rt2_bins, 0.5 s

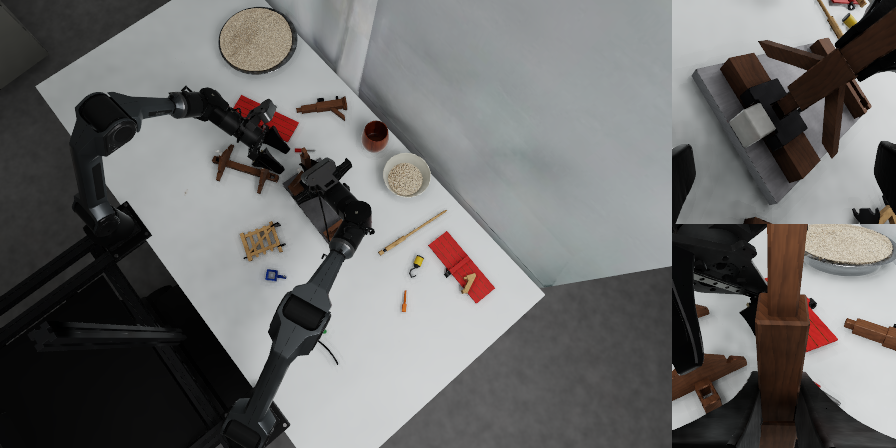R 469 89 125, 3 92 -39, 100 -4 -1, 18. L 439 167 83, 30 -81 -50, -54 -58 61, 100. Camera 259 -277 1132, 16 20 -97, 77 -64 0

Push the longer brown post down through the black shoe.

0 129 126 123 128 126 126 255 128 128 128 128 128 128 0
